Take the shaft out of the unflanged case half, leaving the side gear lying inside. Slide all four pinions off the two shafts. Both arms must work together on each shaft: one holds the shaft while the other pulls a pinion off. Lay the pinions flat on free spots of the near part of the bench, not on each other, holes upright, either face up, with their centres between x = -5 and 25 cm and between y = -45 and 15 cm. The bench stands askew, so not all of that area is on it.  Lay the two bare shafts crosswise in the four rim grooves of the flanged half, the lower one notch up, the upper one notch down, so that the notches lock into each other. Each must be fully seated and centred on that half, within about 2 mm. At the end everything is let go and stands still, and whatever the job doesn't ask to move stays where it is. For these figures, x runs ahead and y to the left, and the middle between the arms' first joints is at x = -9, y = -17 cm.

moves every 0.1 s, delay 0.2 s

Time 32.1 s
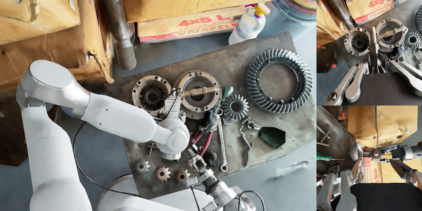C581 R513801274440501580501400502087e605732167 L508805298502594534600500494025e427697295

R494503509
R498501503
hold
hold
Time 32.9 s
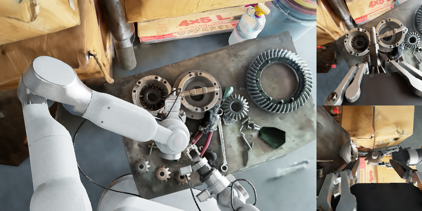C581 R511801279440499580500400499087e601737172 L508804298502594534600500493025e429695297

R497500505
R494500510
R491498516
R490498520
R491498517 Le504493504
R494499513501501500500 Le505492505
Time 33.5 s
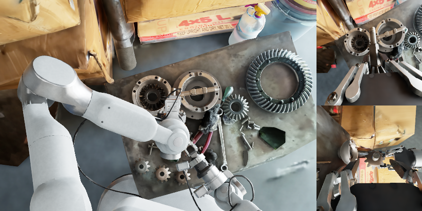C581 R507801285440499580500400500087e599738175 L508804298502594534600500493025e429695297

R498500506500501500460
R500500502500501500460
R501499501500500500460
R501499501500500500460
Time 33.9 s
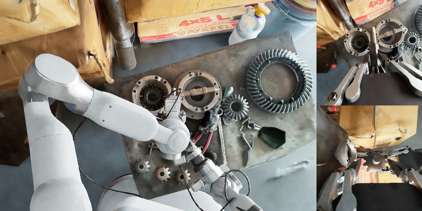C581 R506801288441499580500400499066e597740177 L508804298502594534600500493025e430693298

R501500501500500500460 L500500500499500500518
R501500501500501500460 L500500500499500500518e505493504
L500500500500500500515e505493504
R499492502 L497501499500500501505
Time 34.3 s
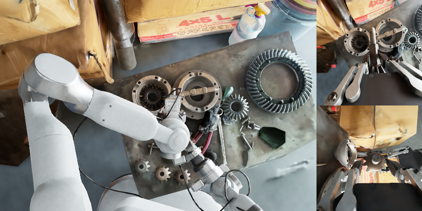C581 R506803287441501581499400501066e597740177 L509804299503594534600499494036e430693298

R499492502 L499502499498500497500
R499495502 L500502501497501493500
R500498501 L499502505495501487500
R500498501 L500503507492501483500
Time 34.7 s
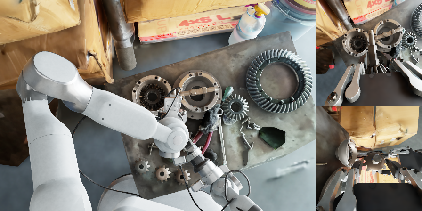C581 R506802287441500581500400500066e597740176 L510804299508594532600494492041e425691297

L497503509491500481500
L499503511491500479500
L497504511492500480500
L497504513493500482500e470501476
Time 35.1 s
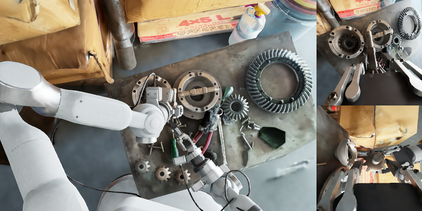C581 R506801288441500581500400500066e597740176 L512805301537591519593464491041e409688289

L496505510494499488500e482504484
L496504510497498493500
L500501505498499496460
L498501502499499499460
